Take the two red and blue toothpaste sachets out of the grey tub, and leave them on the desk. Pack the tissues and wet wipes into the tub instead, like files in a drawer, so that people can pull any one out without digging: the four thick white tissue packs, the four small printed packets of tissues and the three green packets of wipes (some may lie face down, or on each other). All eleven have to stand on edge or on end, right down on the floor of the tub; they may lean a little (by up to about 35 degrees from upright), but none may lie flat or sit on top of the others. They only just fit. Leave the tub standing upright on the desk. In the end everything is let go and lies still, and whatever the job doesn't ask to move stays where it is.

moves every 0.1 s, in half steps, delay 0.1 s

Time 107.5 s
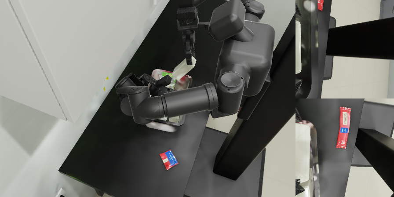C553 R563728478528588462472470409084e602659559 L548757435577560480475500403092e502676378

R472496427520484441490 L437414460
R477516445520486447490e341498405 L436422458501500502515
R483532457520488456490e376510405 L444432461499500503513
R493534481516492470490 L462458470499498503511
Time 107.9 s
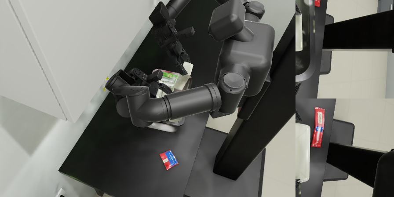C553 R559729466562575478474493404084e571659545 L537741427577560479474501403103e502669371

R497530490511496481490 L473476478501498502505
R499518498504498491490 L489490487
R501506497e491496491 L494496496e499488503
Re498492496 Le498490505
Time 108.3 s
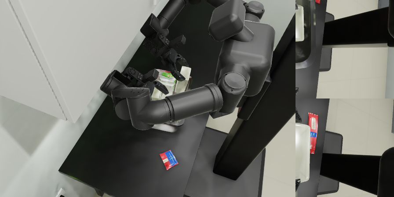C553 R558733465569571482475500403084e563661538 L534739424577560480475501403108e502666367

hold
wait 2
R500506500
R500514500
R501518502
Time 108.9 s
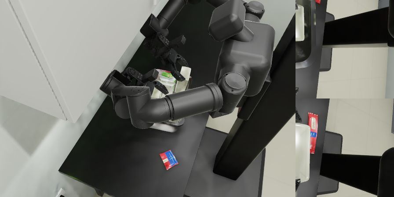C553 R558734465568571483476500403084e562661537 L533738424577561480475501403108e502665368

R503520501e494496492
R502520499e491492491
R501518502
R499518503
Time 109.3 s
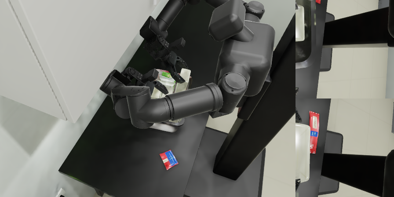C553 R558737465568571483476500403084e561661536 L533738424577561480475501403108e502665368

R500518500
R504512498
R504504498
hold
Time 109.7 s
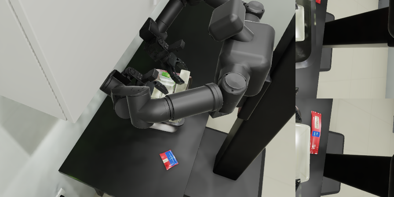C553 R558739465568571483475500403084e561662536 L533738424577561480475501403108e502665368

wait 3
R502514499
R502526499
R502552499
R502570499
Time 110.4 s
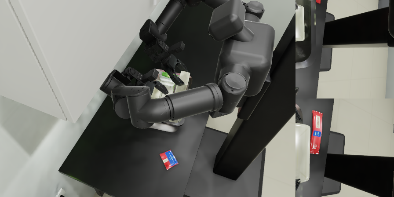C553 R558744465568571483476500403084e560666535 L533738424577561480475501403108e502665368

R504576500
R504572498
R502562499
R502554499
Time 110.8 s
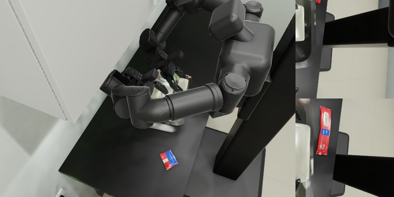C553 R558759465568571483476500403084e559674532 L533738424577561480475501403108e502665368

R502542499
R502534499
R502520499
R500514500
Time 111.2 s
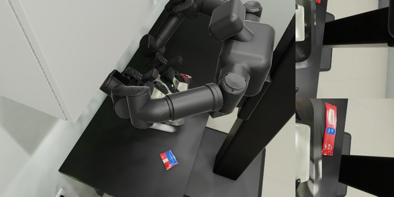C553 R558765465569571482476500403084e558679529 L533738424577561480475501403108e502665368

R500508500500502500514
R500508500502502499508
R500506500502502499506
hold
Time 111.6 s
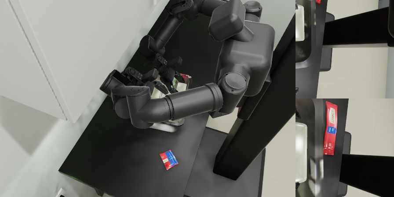C553 R558766465569571482475500403092e559680529 L533738424577561480475501403108e502665368

hold
hold
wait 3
R496488502
R492476502
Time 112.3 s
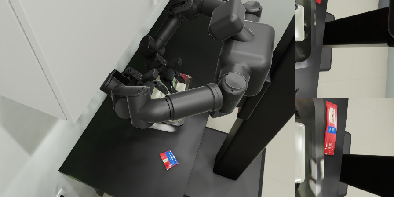C553 R558766465569570482475500403092e559679530 L533738424577561480475501403108e502665368

R487458511
R485446519
R500442549499498503500
R519442573
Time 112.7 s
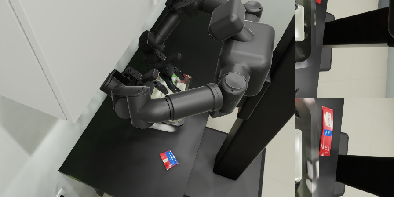C553 R557756469569570482476500403092e561673534 L533738424577561480475501403108e502665368

R530436595499500503508
R531430603499500503508
R525434595501500502515
R521442581503502501511
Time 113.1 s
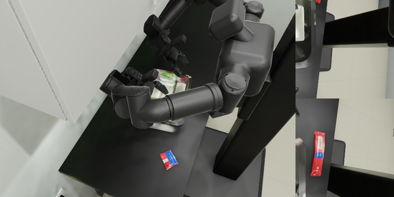C553 R564744488569570482476499403100e571664545 L533738424577561480475501403108e502665368

R516462555501502502507e528450520
R512480537e513456507
R505490520
R499496507
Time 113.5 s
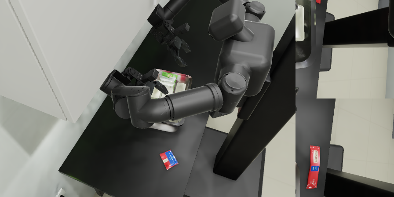C553 R566739496568571482475500403108e576657549 L533738424577561480475501403108e502665368

R498498501
hold
hold
hold
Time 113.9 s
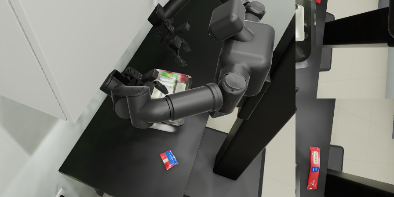C553 R566739496568571482475500403108e576657549 L533738424577561480475501403108e502665368

hold
hold
hold
hold
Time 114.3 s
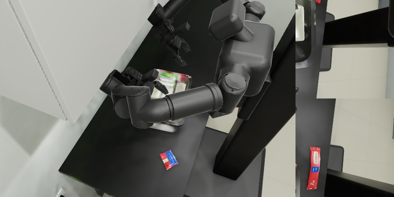C553 R566739496568571482475499403108e576657549 L533738424577561480475501403108e502665368

hold
hold
hold
hold
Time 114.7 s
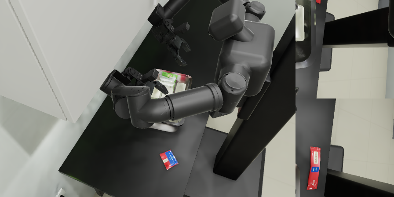C553 R566739496568571482475499403108e576657549 L533738424577561480475501403108e502665368

done
